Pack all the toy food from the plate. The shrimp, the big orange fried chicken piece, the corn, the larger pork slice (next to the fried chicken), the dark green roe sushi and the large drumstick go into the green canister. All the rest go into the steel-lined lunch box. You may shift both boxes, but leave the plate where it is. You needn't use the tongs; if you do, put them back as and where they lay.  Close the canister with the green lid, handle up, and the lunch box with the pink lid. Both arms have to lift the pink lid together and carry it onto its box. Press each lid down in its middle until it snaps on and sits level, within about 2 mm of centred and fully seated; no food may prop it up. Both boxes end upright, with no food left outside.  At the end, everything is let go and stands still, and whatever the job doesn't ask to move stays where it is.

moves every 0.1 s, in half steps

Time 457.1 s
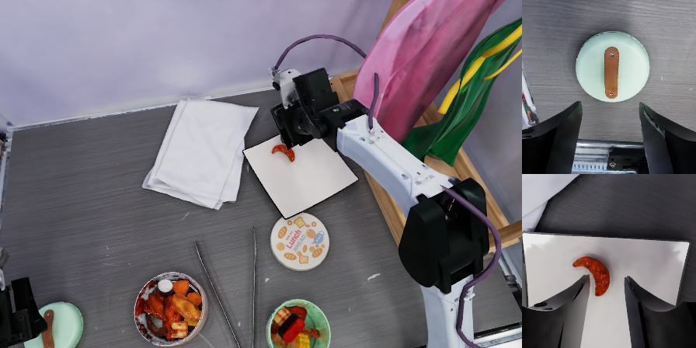C565 R522674359466578553584500554037 L396669252492596528597500526058

R504498503
R504498503
R504498503
hold
R502498502
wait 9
R504506482
R503514464
R503536464
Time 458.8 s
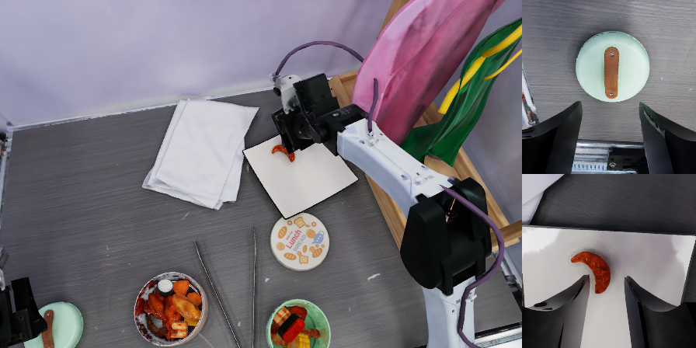C565 R523678356467579551584501554037 L396669252492596528597500526058

R499538477
R485534501509500504500
R482540507509500504500
R485530505507500504500
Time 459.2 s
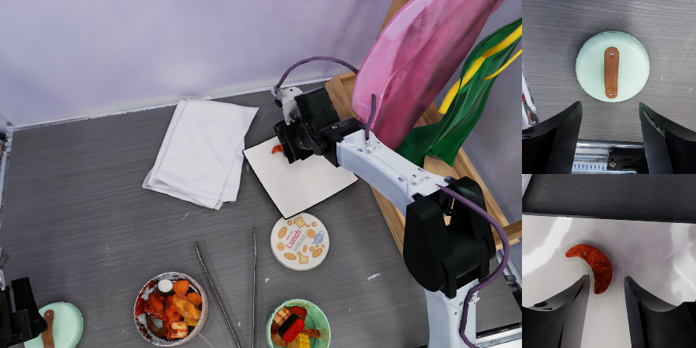C565 R523683355466579552584501554037 L396669252492596528597500526058

R488528500
R491526496
R491526492
R494526489
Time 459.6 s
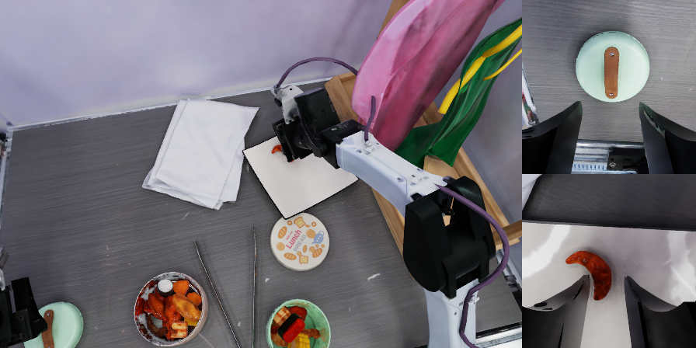C565 R523683356465576554584500554037 L396669252492596528597500526058

R494528489
R494526489
R495520493
R499514496
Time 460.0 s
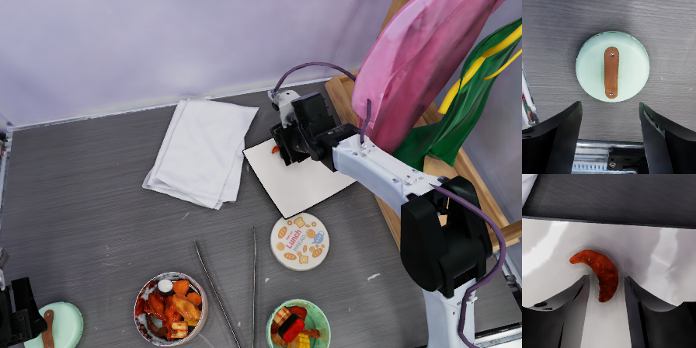C565 R521686355465577553584500555037 L396669252492596528597500526058

R504508499
R504502501
hold
R502500500502502500463
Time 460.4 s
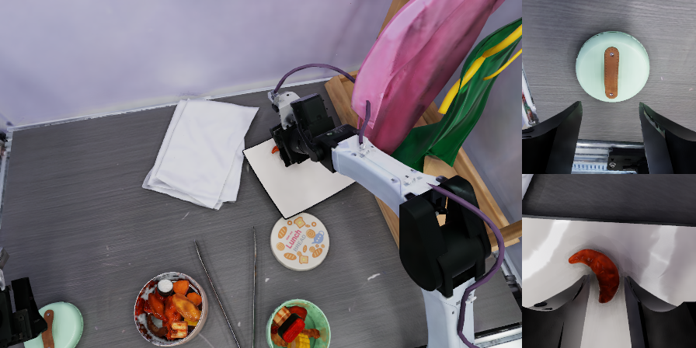C565 R522686355466578553584500554031 L396669252492596528597500526058

R502500500500500500463
R502498500500500500476
R502498498500500500479
R502498498500500500479
R502498498500500500479
R506450493
R506400489498498498490
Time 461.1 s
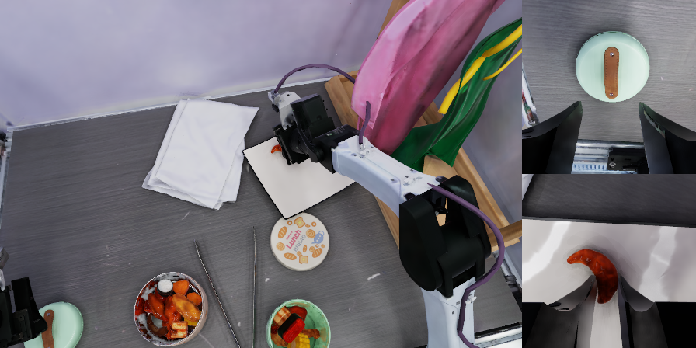C565 R522687354466578553584500554022 L396669252492596528597500526058

R508376453495490495490
R506352422497482493490
R501340386499474494490
R493350358499466494490
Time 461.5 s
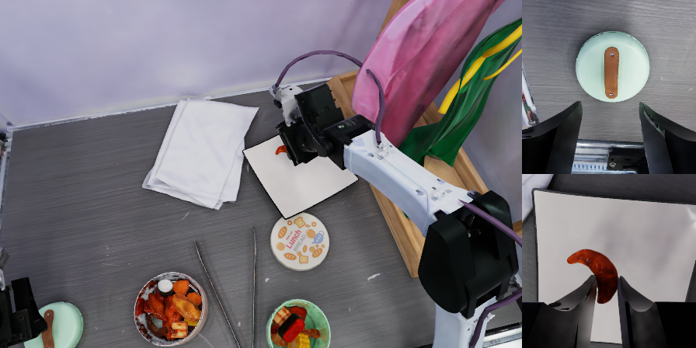C565 R523670345466580549582499558022 L396669252492596528597500526058

R495378338494464491490
R498402332488462487490
R502414331486464487490
R504414331486464487490
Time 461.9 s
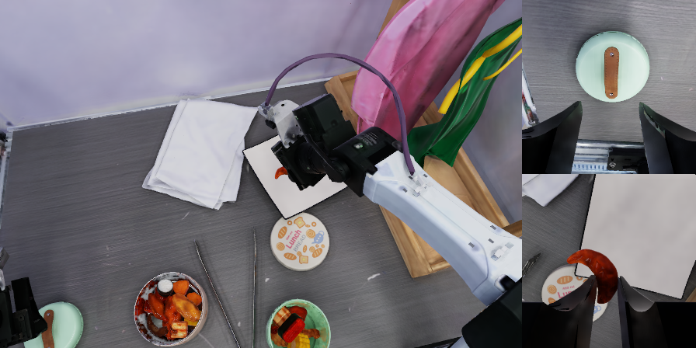C565 R521655322463583541571497570022 L396669252492596528597500526058

R505422325488464489490
R506428324490464490490
R506444322490466490490
R506454324488468489490
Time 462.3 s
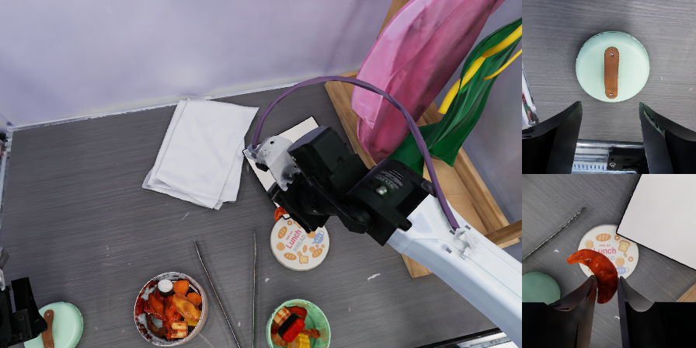C565 R519645297460586532558497582022 L396669252492596528597500526058

R508470324488470489490
R511482327488472487490
R516492326488474487490
R515492329490476488490
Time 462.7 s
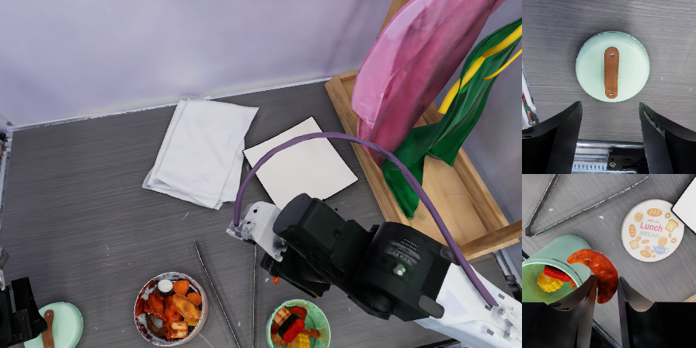C565 R518643270459589520541498591022 L396669252492596528597500526058

R509498349492476488490
R504502370492478488490
R508504422494488491490
R514502464495498493490
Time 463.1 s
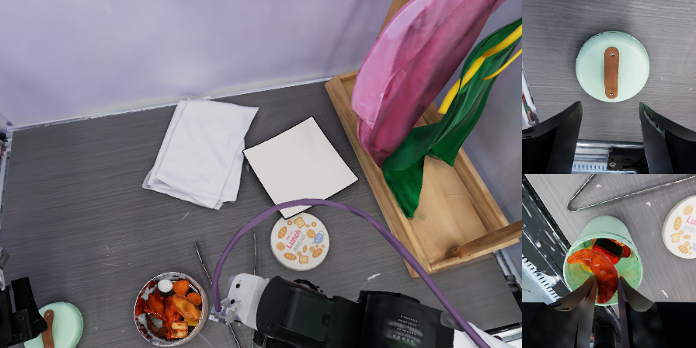C565 R516643251460591511528500596022 L396669252492596528597500526058

R518498491499504496490
R517496497
R517496497
R515494497
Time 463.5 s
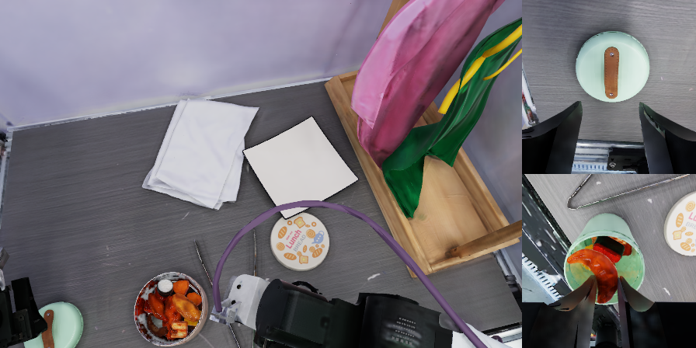C565 R516644251461591512529500596022 L396669252492596528597500526058

R515494497
R511494498
R506494499
hold
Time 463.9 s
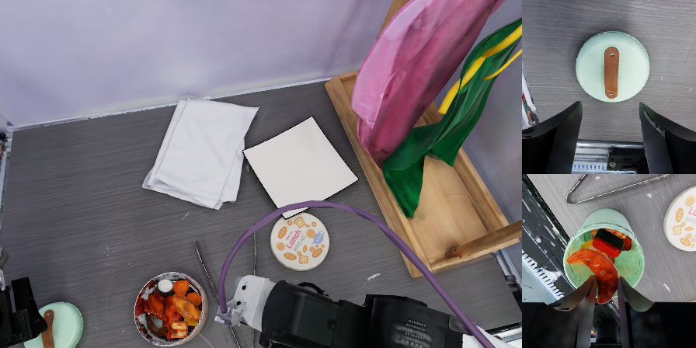C565 R518643250462592512529500596022 L396669252492596528597500526058

hold
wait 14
R496520501
R494540499
R494560499
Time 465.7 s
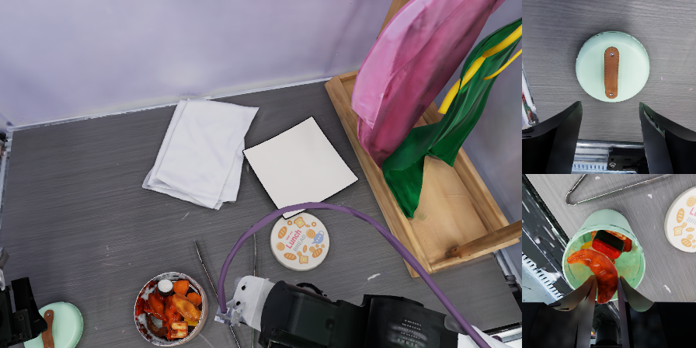C565 R518646250463592512529500596022 L396669252492596528597500526058

R496570499
R494566501
R489560502503500507490
R487560501503500507490
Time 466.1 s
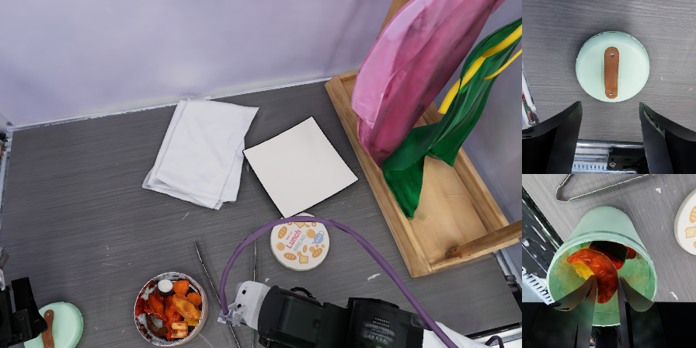C565 R519656250465593511529500596022 L396669252492596528597500526058

R485558501502500509490
R485538501502500509490
R488522500503500507490
R490508500501500506490
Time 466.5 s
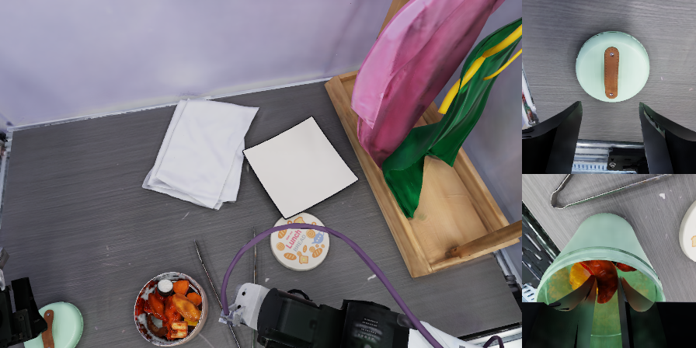C565 R518662251464592511529500596022 L396669252492596528597500526058

R494506499
R499508496
R501508496
R503508495500500500514
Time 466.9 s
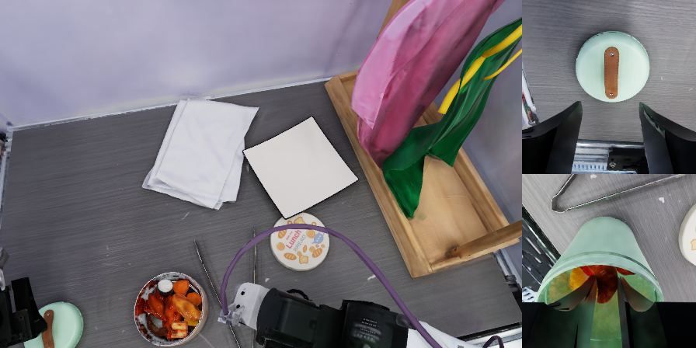C565 R517663251462592512529500596022 L396669252492596528597500526058

R501504496500500500507
R499500496500500502506
R498498498
R501498496
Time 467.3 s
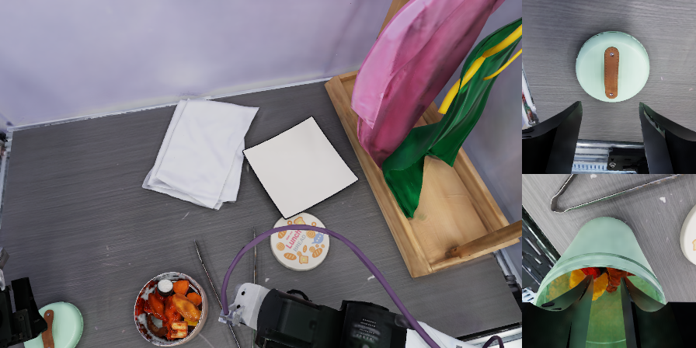C565 R517664251462592512530500595029 L396669252492596528597500526058

R501496496
R500496498
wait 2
R500468500
R500438500
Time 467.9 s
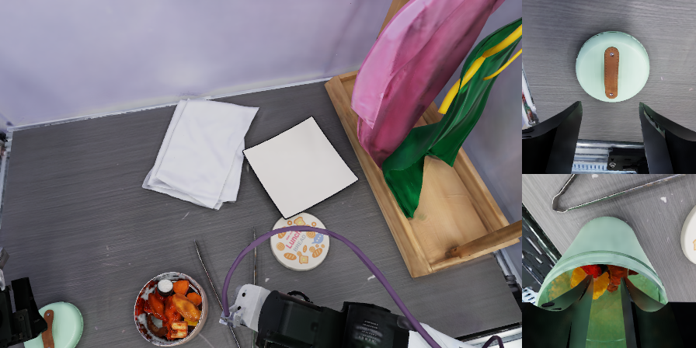C565 R517662250462592512530500596029 L396669252492596528597500526058

R500402500
R500378500
R509382498
R520396494498500491500
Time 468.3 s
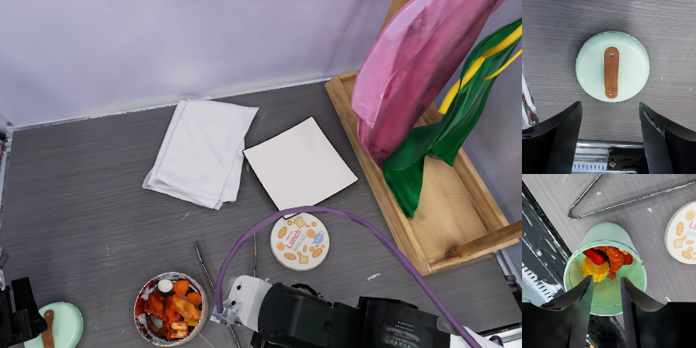C565 R514643251456589514530500596029 L396669252492596528597500526058

R535434519495508493471
R547466549492516498471
R561498592489530502482
R564500624490540510500
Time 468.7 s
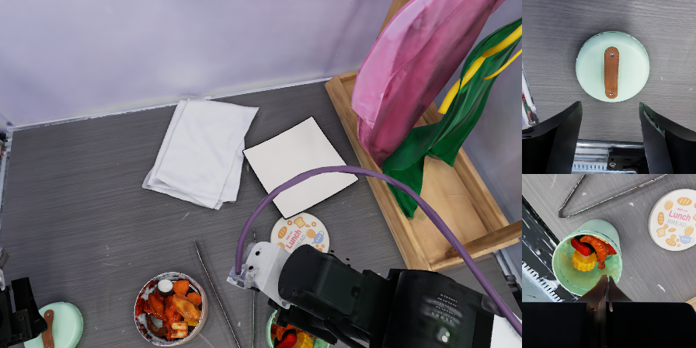C565 R518637258456588517538502592000 L396669252492596528597500526058

R560522633490544516500
R547542636492544519500
R536568630494544521500
R529578628497544524500
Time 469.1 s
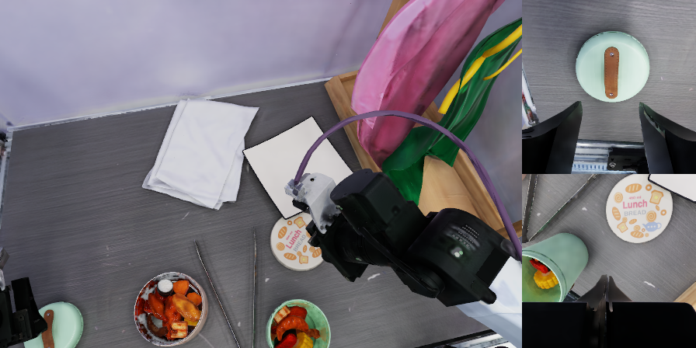C565 R532644281458587527566509574000 L396669252492596528597500526058

R524592623497544526500
R522600621497546526500
R524604619495546525500
R529604616495548524500
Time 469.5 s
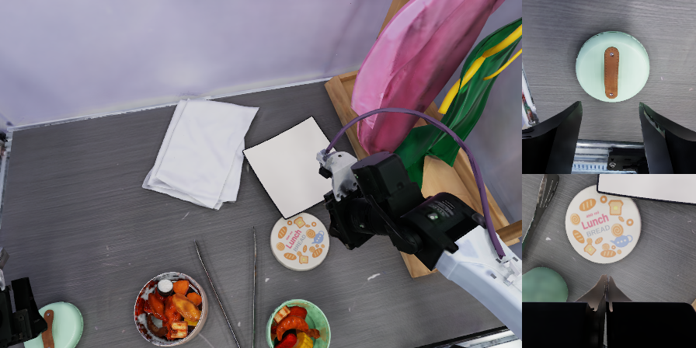C565 R539660296459585534582518554000 L396669252492596528597500526058

R532598594492542519500
R534594572489536512500
R519560545494520511500
R506532528496510507500
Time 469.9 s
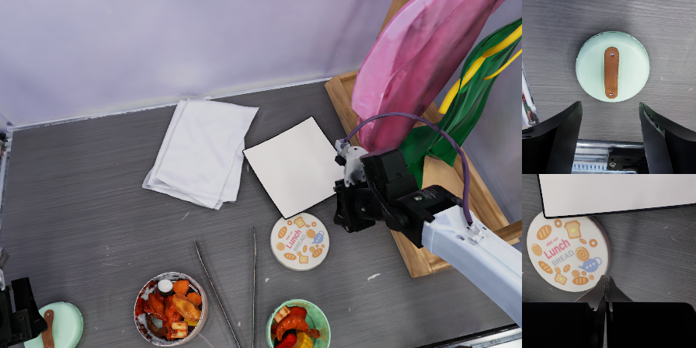C565 R545673305463586536590522538000 L396669252492596528597500526058

R497510516500502508500
R494504511501500506500
R496506507
R499508506
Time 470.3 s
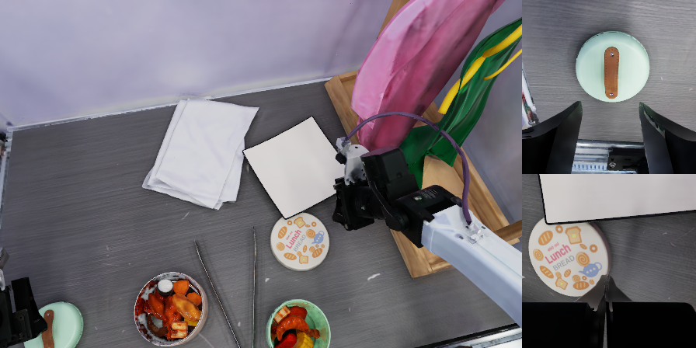C565 R544673307461584538589524538000 L396669252492596528597500526058

R499508504
R502508502
R500506500
hold
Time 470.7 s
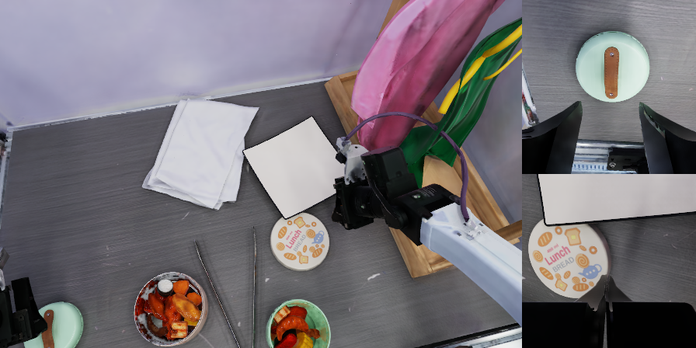C565 R544674307461584537589525537000 L396669252492596528597500526058

hold
hold
L495536513504500503500
L490574527509498506500
L496590522505498503500
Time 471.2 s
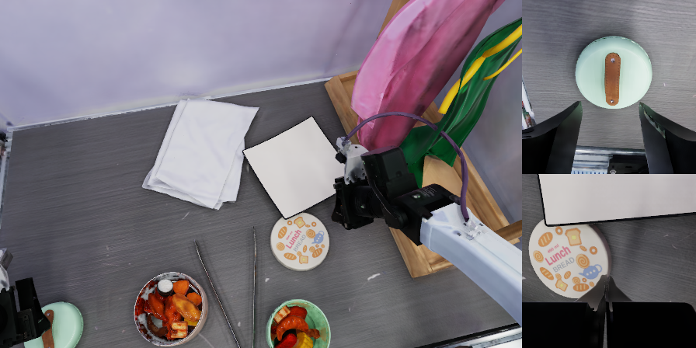C565 R544674307460584537589525538000 L396674252492596528597501526058

L499586514
L497554514504500503500
L498536512504500503500
L498522508
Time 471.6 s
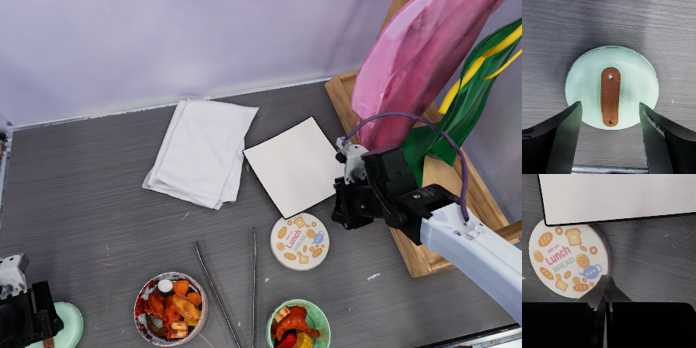C565 R544674307460584537589525538000 L396683253492595529596500526058

L504518503
L506512501
L504510501
L504508501
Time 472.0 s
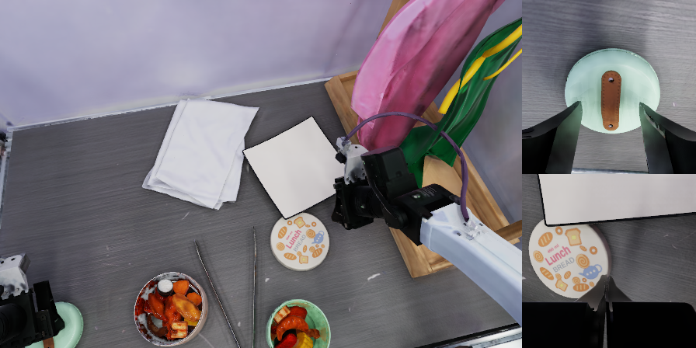C565 R544674307460584537589525538000 L396684253492595529596500526058

L504508501
L506508499
L504508499
L504506499
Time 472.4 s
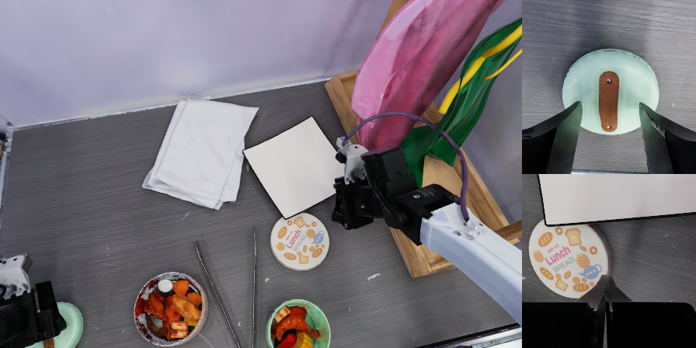C565 R544674307460584537589525538000 L396684253492595529597500526058

hold
L500502500498498500460
L500502500498500500460
L500502500498500500460
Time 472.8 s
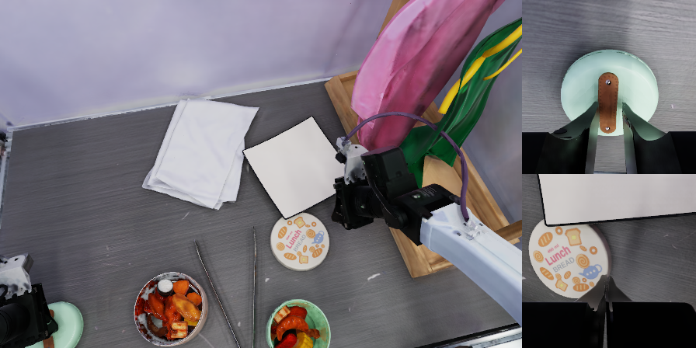C565 R544674307460584537589525538000 L396685253492595529596500526021

L498500500498500500479
L498500500498500500480
L498498500498500500480
hold
L504454491496500497490
L512410482495500497490
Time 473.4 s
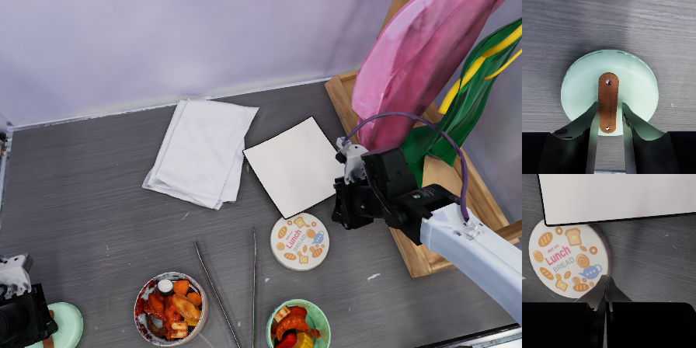C565 R544674307460584537589525538000 L397684253493596527596499527020

L522372480495502497490
L531350480498504500490
L565350473500512500490
L594360462496518497490
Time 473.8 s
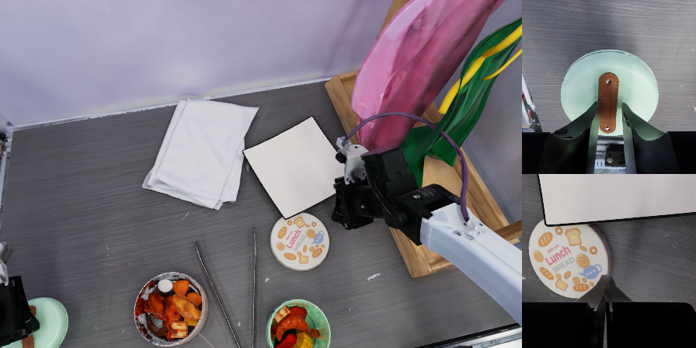C565 R544674307460584537589525538000 L400663253493596528597501522020

L616368454495522495490
L618370455495522497490
L621380458498520498490
L625392458500518498490
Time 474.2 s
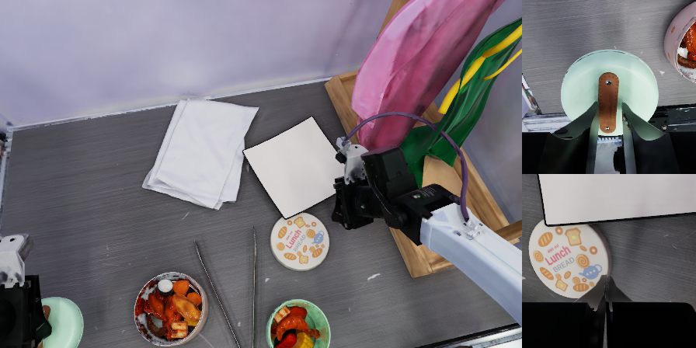C565 R544674307460584537589525538000 L416646252497595530600501508020

L634418462498516498490
L639436469498514498490
L646458473500512498490
L648470475502512498490
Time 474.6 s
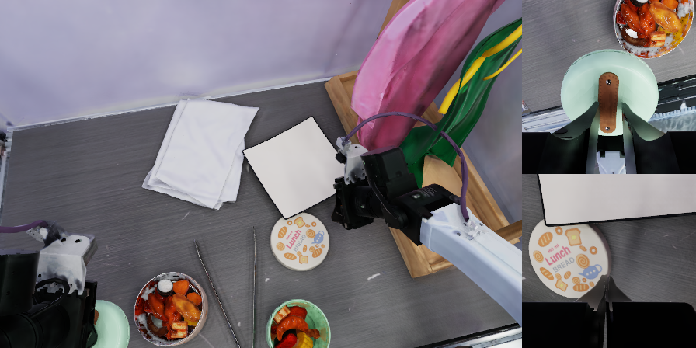C565 R544674307460584537589525538000 L443636249503595530599501488020

L650480476505512497490
L649484480505512497490
L651488482505512497490
L652488484507514495490
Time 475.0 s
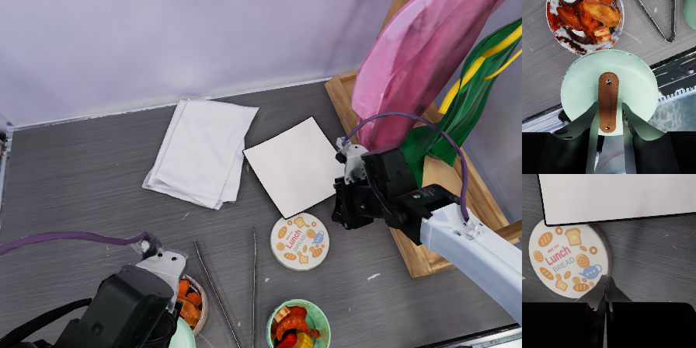C565 R544674307460584537589525538000 L469635245508596527596500470020

L652492484507516495490
L653494489507518493490
L655500491507520493490
L657504492508522491490
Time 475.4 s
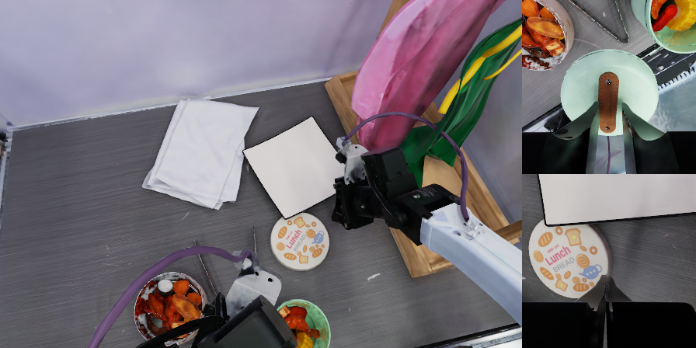C565 R544674307460584537589525538000 L494638240511596524589501455020

L637512489507520495490
L619516490505518497490
L570504498505510495490
L533492507507502495490
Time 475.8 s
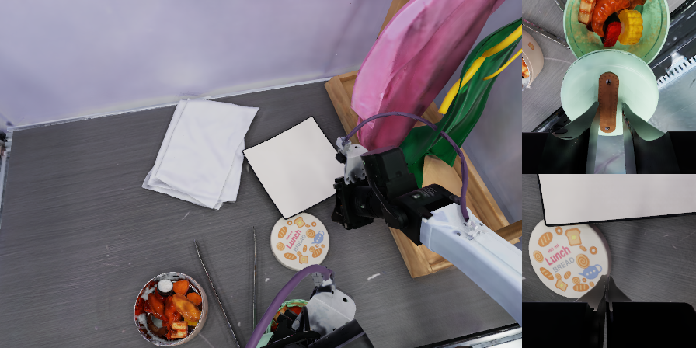C565 R544674307460584537589525538000 L511643238511597522584502445020

L506480509507498493490
L502474511508496491490
L500476508508498491490
L500476508506498493490
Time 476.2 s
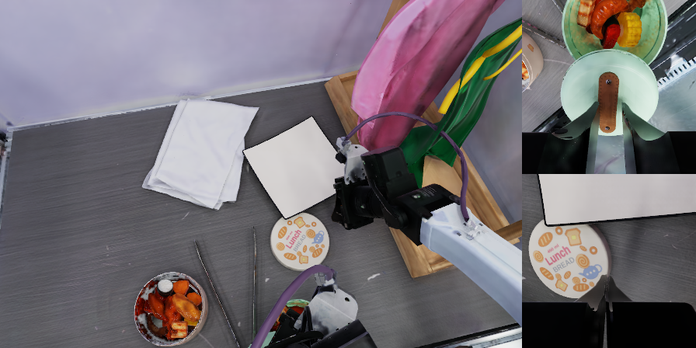C565 R544674307460584537589525538000 L512643238511597522584503446020

L500478508506498493490
L501478506506498493490
L497486504503498495490
L496490501
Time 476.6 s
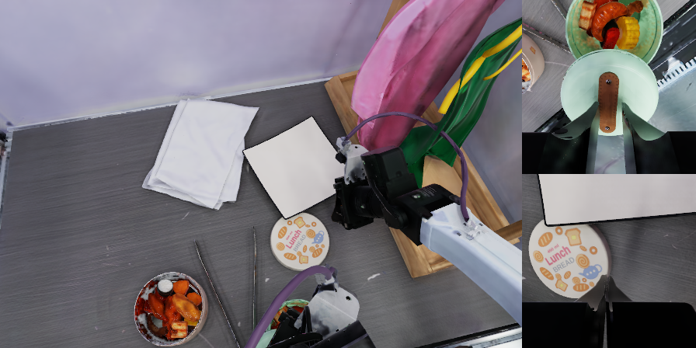C565 R544674307460584537589525538000 L512641239514596525584502446020

L498494502
hold
L500504500
L502506500
L500506498
L500506498
L500506498
L500506500
L500506500
L500506498
L500506498
L500506498
L498506500
L498506500
L500506498
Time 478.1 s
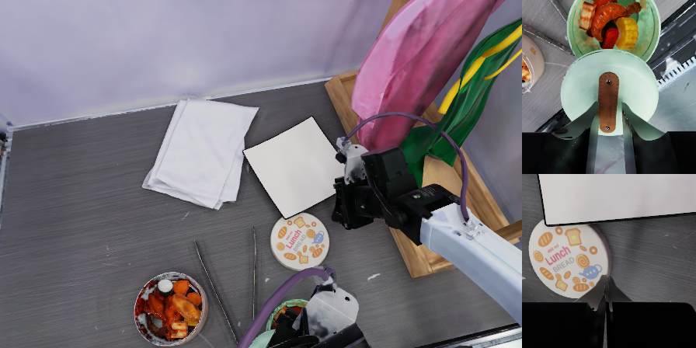C565 R544674307460584537589525538000 L512640238515596525584501446020

L500504498
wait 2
L516504522509500496490
L534506544516500491490
L545510560523500488490
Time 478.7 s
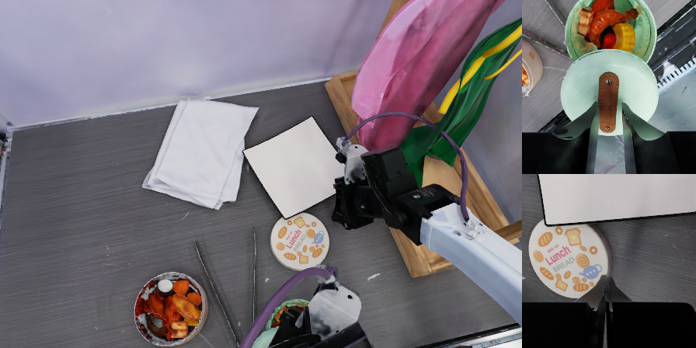C565 R544674307460584537589525537000 L514640240518595527584500446020

L549512571527500487490
L535518560522500490490
L521522545518502493490
L512514529511502496490
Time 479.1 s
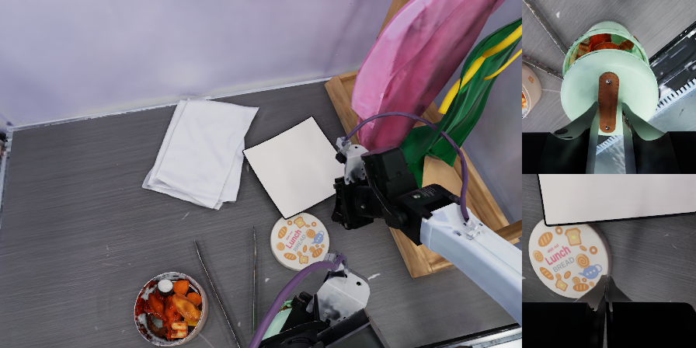C565 R544674307461584537589525537000 L519645246521592534585500447020

L508504522509502498490
L506492520509502498490
L503492515509502498490
L504494519506502499490
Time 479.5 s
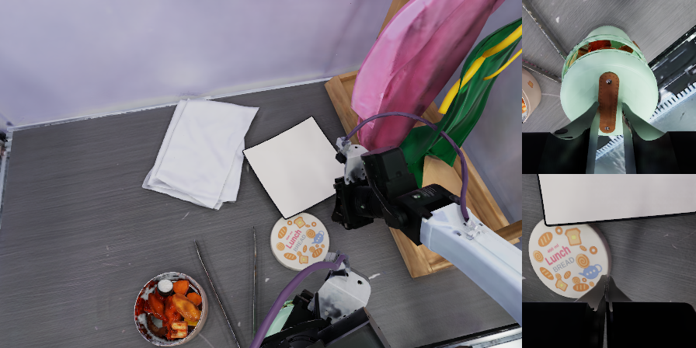C565 R544674307461584537589525537000 L520645247522591535584500446020

L506494522506500499490
L507494524
L511494525
L512492521
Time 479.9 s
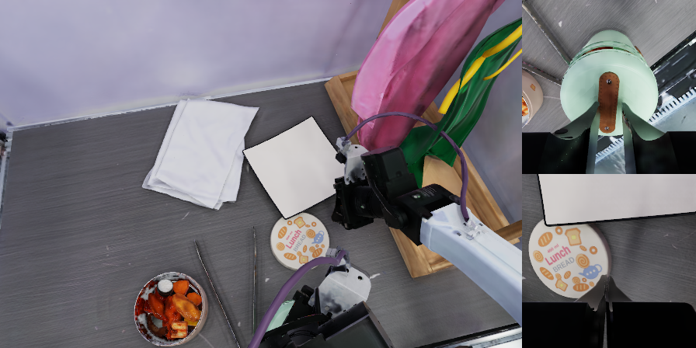C565 R544674307461584537589525537000 L520646249522591536585501447020

L509492516
L506490511
L506490509
L506494511495502503490
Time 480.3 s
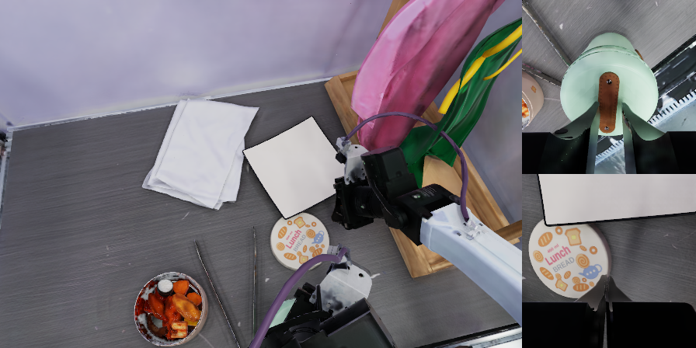C565 R544674307461584537589525537000 L521646250521591536585501447020

L508500512486502509490
L506506509479502514490
L500512502474502515490
L493512493481502510490
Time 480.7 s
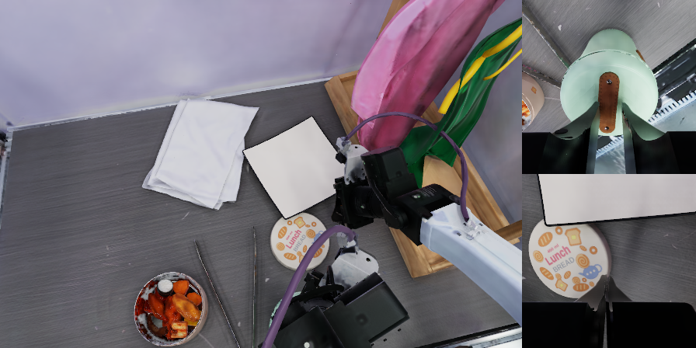C565 R544674307461584537589525537000 L523648253516594529585502447020

L488510487489502506490
L488508487493504505490
L488508487493502505490
L488508489495502505490
L488508489495502505490
L488508489495502505490
L488508489495502505490
L488508489495502505490
L490506490495502503490
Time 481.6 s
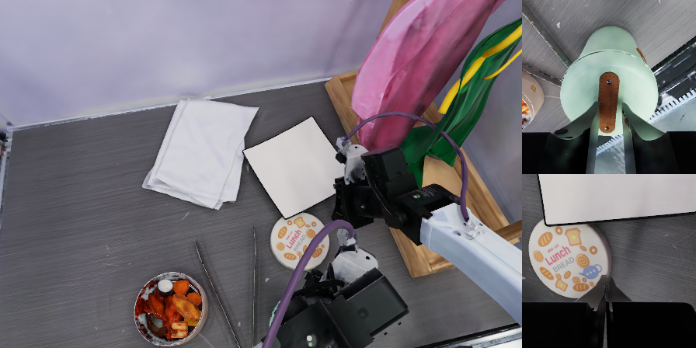C565 R544674307461584537589525537000 L523648253516595528585502447020

L490506490495502503490
L490504490495502503490
L490504490495500505490
L490504490495500505490
L490504490495500505490
L489504492495500505514
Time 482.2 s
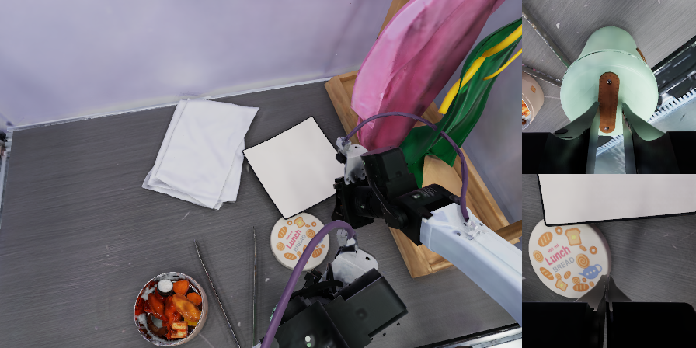C565 R544674307461584537589525537000 L523648253516595528584501446020

L491504492495500505509
L493504493495500503508
hold
hold
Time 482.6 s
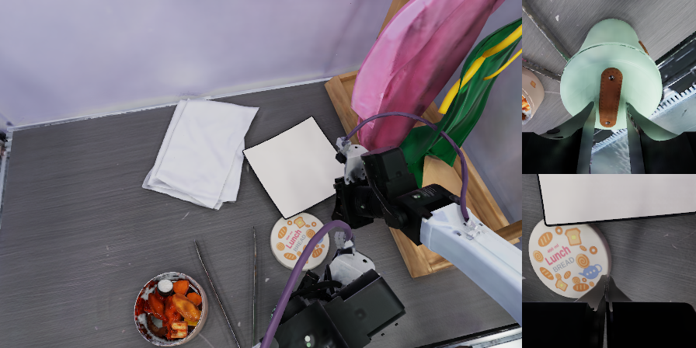C565 R544674307461584537589525537000 L521648251514596525584501446029

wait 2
L500524502496500507500
L498546502491500512500
L487570493485500523500
L477594485479500532500
L464608476473500539500
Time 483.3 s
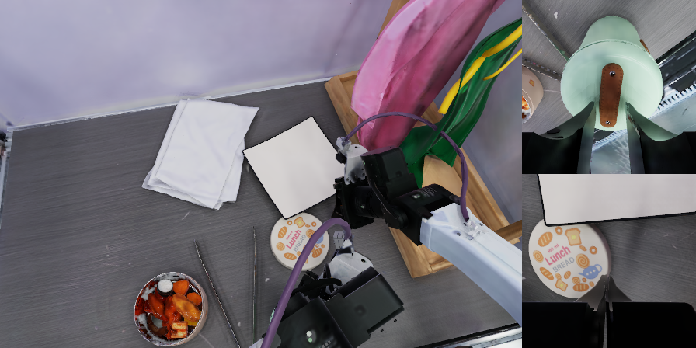C565 R544674307461584537589525537000 L521649251513596523584501446029

L453630470469502549500
L448640465466502554500
L439644459463502560500
L439644459464502558500
L439644459464502558500
L441642459464502558500
L439642459464502558500
L466598479478502538500
L493554496492500519500
L505520507501500504500
L519490516509500494500
L517494516509500494500
L517490516509500494500
